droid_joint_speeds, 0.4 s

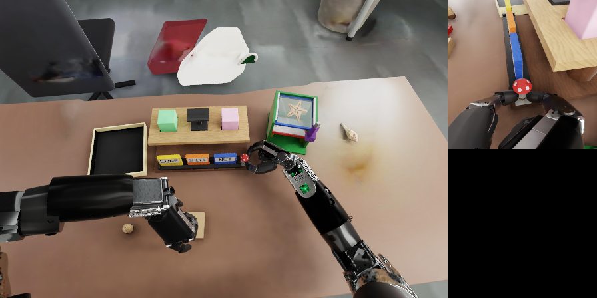R joints -36 -23 12 -84 12 23 25, 418 -127 34, 19 82 -55, 97 -24 -1, 10, tips 15 34 145, 1 65 142, -6 34 78, -21 38 75, -39 42 75. L joints -105 47 -98 -105 -100 -39 42, 239 62 82, 6 -34 -94, -99 -17 -1, 92, tips -46 -14 140, -36 99 135, -20 31 71, -5 35 68, 12 40 69. Camera 134 -23 667, 46 -6 -89, -12 -99 0

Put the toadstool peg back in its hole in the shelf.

[0.01, -0.02, 0.00, -0.03, 0.00, 0.01, 0.01, 0.63, 0.000, -0.012, 0.004, 0.000, 0.014, 0.005, 0.000, 0.000, 0.000, 0.000, 0.000, 0.000, 0.000, 0.000, 0.000, 0.00, 0.00, 0.00, 0.00, 0.00, 0.00, 0.00, 0.01, 0.000, 0.000, 0.000, 0.000, 0.000, 0.000, 0.000, 0.000, 0.000, 0.000, 0.000, 0.000, 0.000, 0.000, 0.000]
